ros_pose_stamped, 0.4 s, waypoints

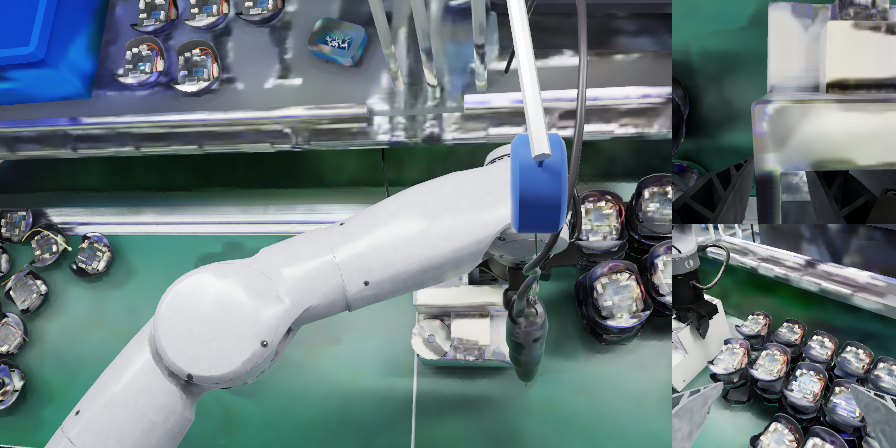R 256 -506 301, 73 39 -56, 48 -88 2, 82. L 371 -220 108, -6 1 -100, -2 100 1, 31. Camera 159 -199 966, 30 24 -92, 7 -97 -23
right_pose: {position: {x: 0.2561, y: -0.5064, z: 0.3011}, orientation: {x: -0.854, y: -0.224, z: -0.457, w: 0.107}}
right_gripper: {position: 0.0820}
left_pose: {position: {x: 0.3707, y: -0.2197, z: 0.1078}, orientation: {x: 0.012, y: -0.999, z: -0.007, w: 0.029}}
left_gripper: {position: 0.0314}

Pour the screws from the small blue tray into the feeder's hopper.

left_pose: {position: {x: 0.3803, y: -0.2160, z: 0.1666}, orientation: {x: 0.013, y: -0.999, z: -0.005, w: 0.029}}
left_gripper: {position: 0.0321}
